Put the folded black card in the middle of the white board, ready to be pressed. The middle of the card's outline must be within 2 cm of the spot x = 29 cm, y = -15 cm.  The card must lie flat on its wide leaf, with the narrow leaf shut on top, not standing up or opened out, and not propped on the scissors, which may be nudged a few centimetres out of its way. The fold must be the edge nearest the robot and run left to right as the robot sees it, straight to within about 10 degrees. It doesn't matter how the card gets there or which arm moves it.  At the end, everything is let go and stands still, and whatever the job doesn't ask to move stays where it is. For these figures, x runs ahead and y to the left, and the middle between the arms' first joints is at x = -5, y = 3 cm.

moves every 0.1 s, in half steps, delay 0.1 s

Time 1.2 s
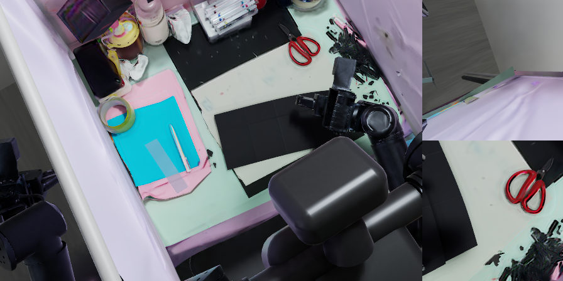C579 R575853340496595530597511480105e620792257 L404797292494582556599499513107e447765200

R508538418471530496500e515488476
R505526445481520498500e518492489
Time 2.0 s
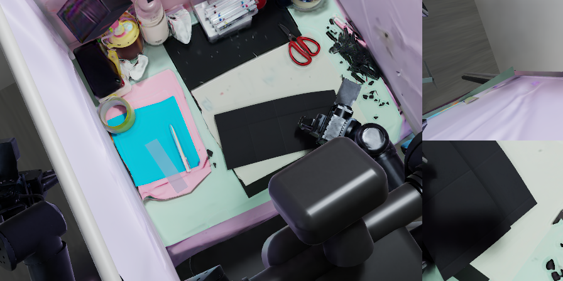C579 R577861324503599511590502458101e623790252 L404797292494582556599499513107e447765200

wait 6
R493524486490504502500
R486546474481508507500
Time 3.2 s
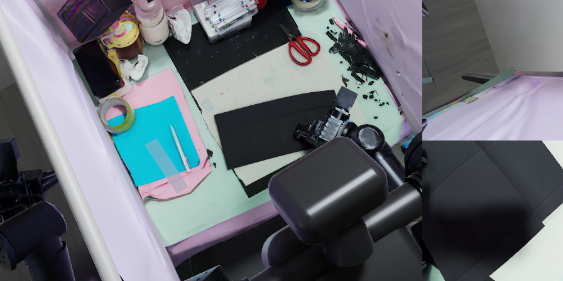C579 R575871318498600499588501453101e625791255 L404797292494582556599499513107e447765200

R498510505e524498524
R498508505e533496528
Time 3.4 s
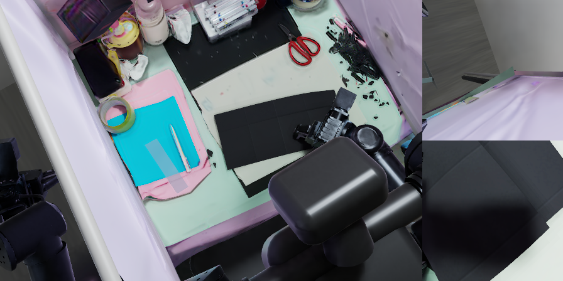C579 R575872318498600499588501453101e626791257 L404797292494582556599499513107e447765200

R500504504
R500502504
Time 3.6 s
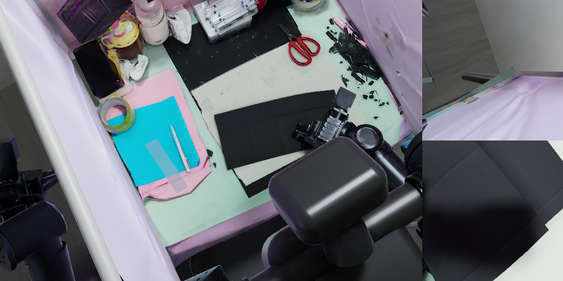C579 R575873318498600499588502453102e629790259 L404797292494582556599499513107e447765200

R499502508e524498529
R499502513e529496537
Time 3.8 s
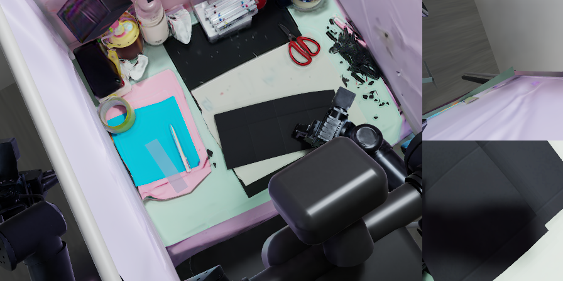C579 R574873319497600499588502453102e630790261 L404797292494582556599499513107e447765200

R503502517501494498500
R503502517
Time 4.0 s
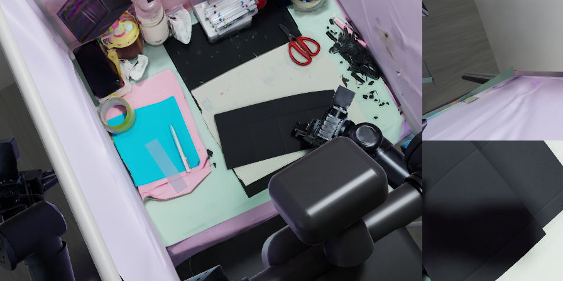C579 R574873320497600498588502453102e633790264 L404797292494582556599499513107e447765200

R506502520503494499500
R510502522501492498500e523494541
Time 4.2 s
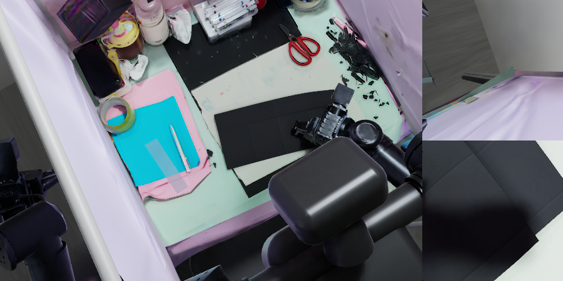C579 R574873321497600499589502455103e633790266 L404797292494582556599499513107e447765200

R512502527501490498500e528492550
R514502533503488497500
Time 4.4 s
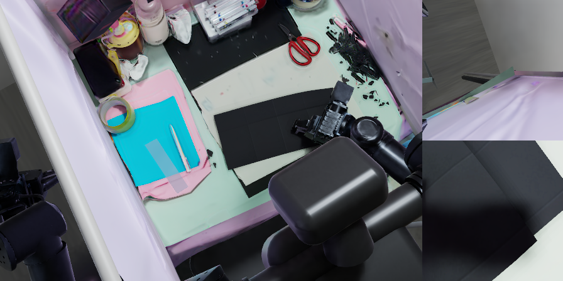C579 R575873323497600498590502457103e635790270 L404797292494582556599499513107e447765200

R510502531503488499500
R510502531500488500500
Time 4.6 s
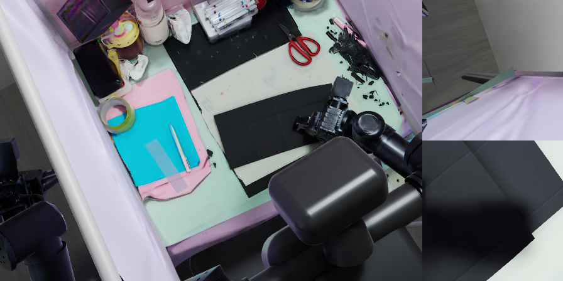C579 R576873325498600499592502461103e637789274 L404797292494582556599499513107e447765200

R510500531501488498500
R511500534503490499500
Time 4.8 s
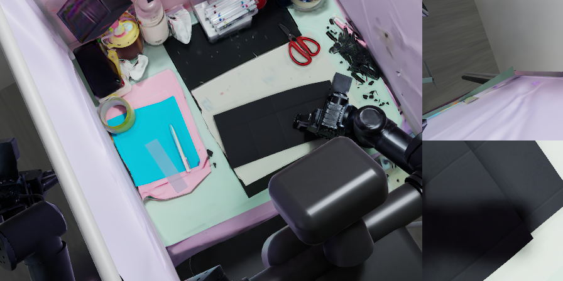C579 R576873328498600498594501466104e638789277 L404797292494582556599499513107e447765200

R510500531502490501500
R510500531501488498500
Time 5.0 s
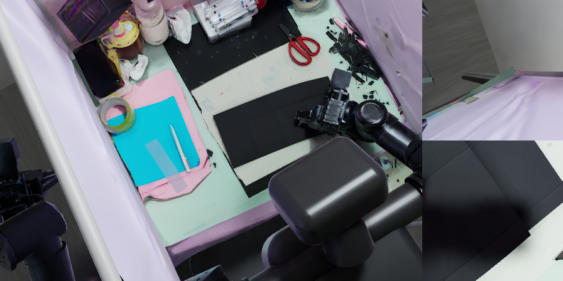C579 R577873330498600498595502469103e638788280 L404797292494582556599499513107e447765200

R509500533501488498500
R508500532503490499500e510490542
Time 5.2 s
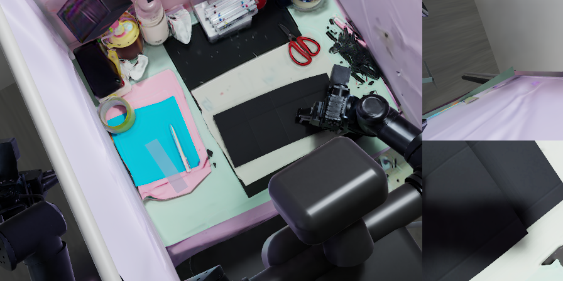C579 R578873333498600498596501473103e639788283 L404797292494582556599499513107e447765200

R509502533503490499500e510488542
R508500530501488498500
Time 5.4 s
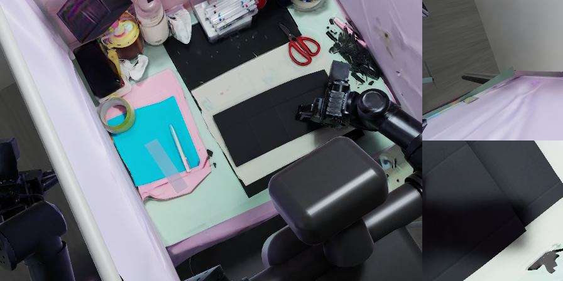C579 R579873335498600498597502477103e639787287 L404797292494582556599499513107e447765200

R507500523501492498500
R505500518502494501500
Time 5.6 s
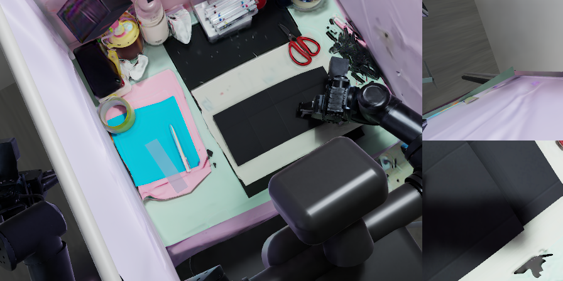C579 R579873338498600498598501481103e640786290 L404797292494582556599499513107e447765200

R504502515
R505500518500494500500
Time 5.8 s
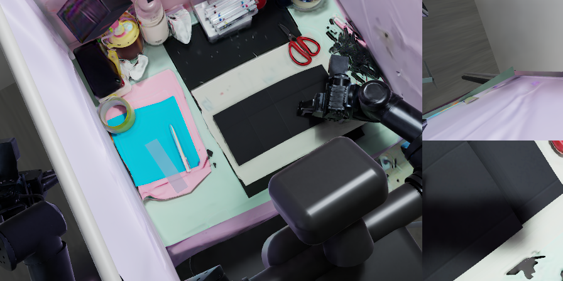C579 R580873339498600498598502482103e640786292 L404797292494582556599499513107e447765200

R504500515
R503500517501494498500
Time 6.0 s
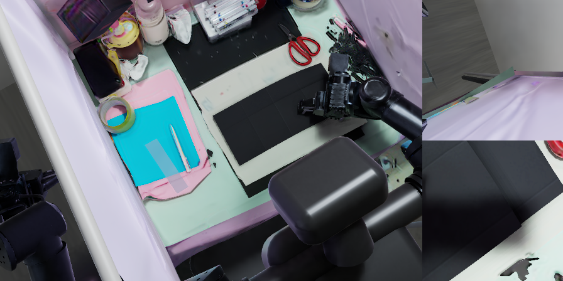C579 R580873340498600498599502484103e640786293 L404797292494582556599499513107e447765200

R502502516501494498500
R501502512
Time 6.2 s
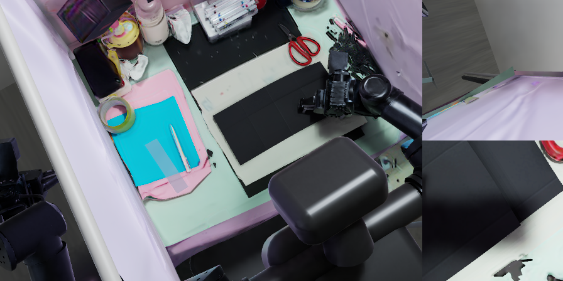C579 R580873342498600498599501486103e639785294 L404797292494582556599499513107e447765200

R502500505
hold
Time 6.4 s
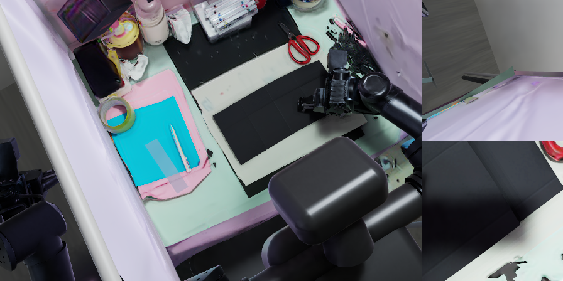C579 R580873342499600498599501487103e639785295 L404797292494582556599499513107e447765200

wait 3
R502494501
R503486499
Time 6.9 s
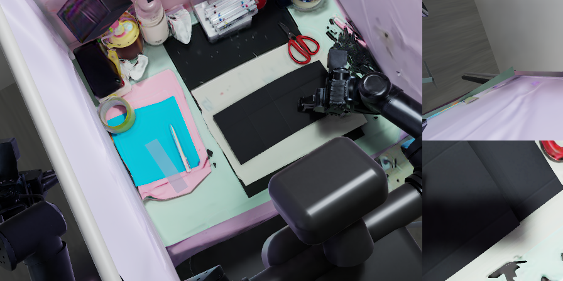C579 R581873343499600498599501487103e639785295 L404797292494582556599499513107e447765200

R497464497504494502504
R488446497508488501505
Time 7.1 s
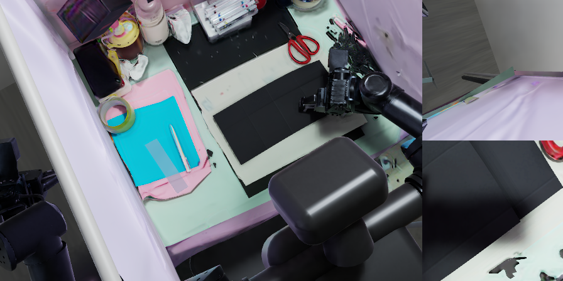C579 R581871342499600499599501488102e640785295 L404797292494582556599499513107e447765200

R483430494511480500500
R477420492513476501500
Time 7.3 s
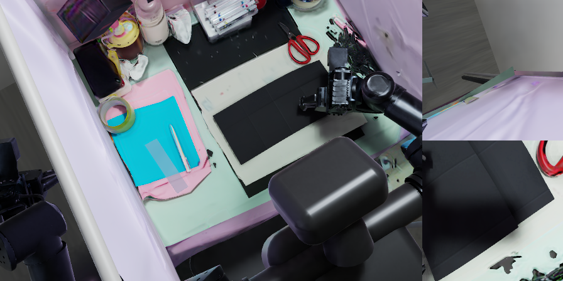C579 R580865342500600502600501493105e643783295 L404797292494582556599499513107e447765200

R476428494514474502500
R475438493514472502500e528472521
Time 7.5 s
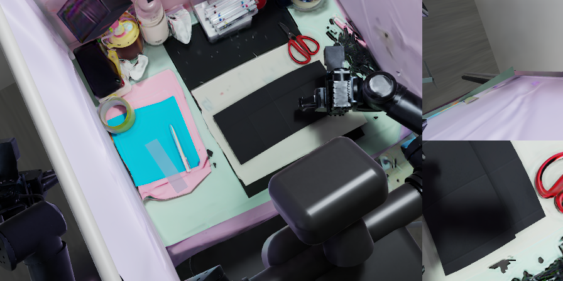C579 R578857341499600507600501502106e645782295 L404797292494582556599499513107e447765200

R479458493514476502500e524474524
R481472494512478503500
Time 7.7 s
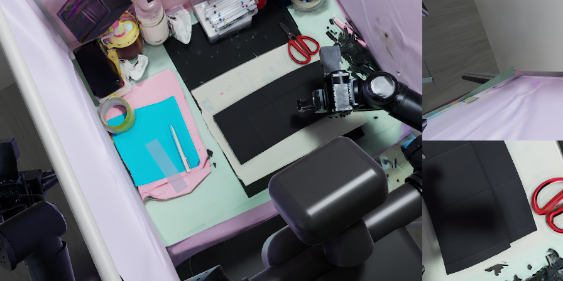C579 R576852341498599512599501512106e647780297 L404797292494582556599499513107e447765200

R487486494505488502500
R495494498
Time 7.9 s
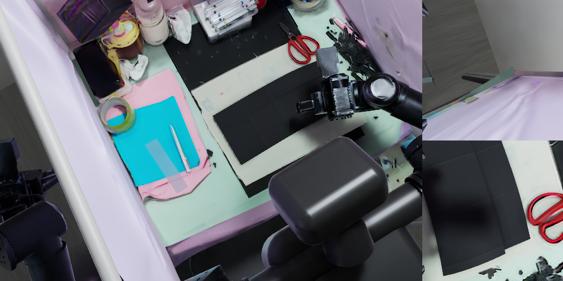C579 R574849340496599515598501518106e649778298 L404797292494582556599499513107e447765200

R496498498
R496498498
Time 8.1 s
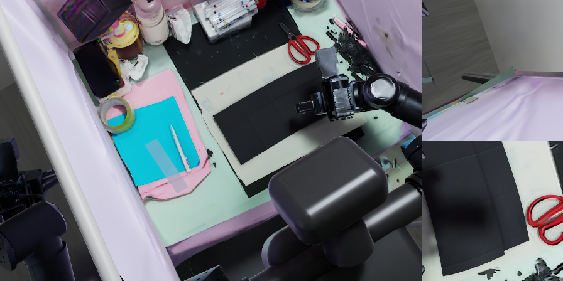C579 R574849340496599515598501519106e649778298 L404797292494582556599499513107e447765200

R496498498
R496498498
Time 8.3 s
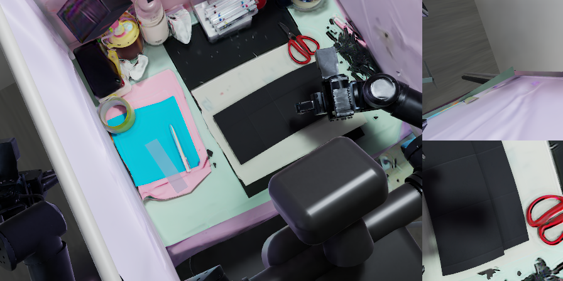C579 R574849340496599515598501519106e649778298 L404797292494582556599499513107e447765200

R496498498
hold
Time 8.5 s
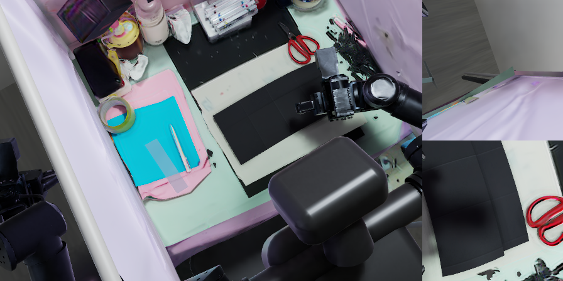C579 R574849340496599515598501519106e649778298 L404797292494582556599499513107e447765200

hold
hold
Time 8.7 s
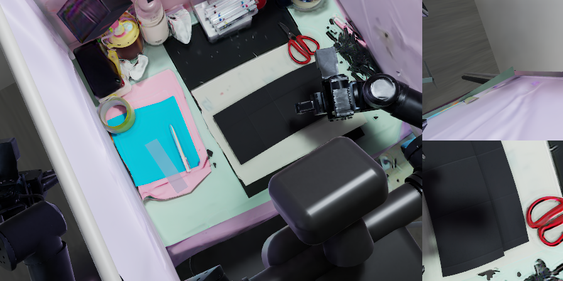C579 R574849340496599515598501519106e649778298 L404797292494582556599499513107e447765200

hold
hold
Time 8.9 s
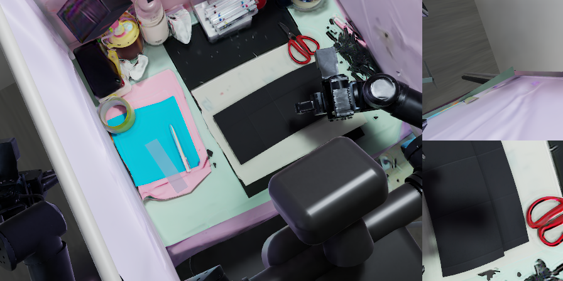C579 R574849340496599515598501519106e649778298 L404797292494582556599499513107e447765200

hold
hold
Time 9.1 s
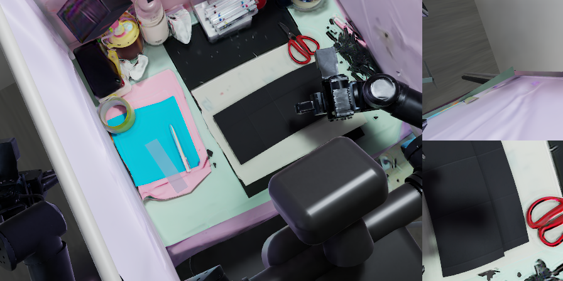C579 R574849340496599515598501519106e649778298 L404797292494582556599499513107e447765200

done
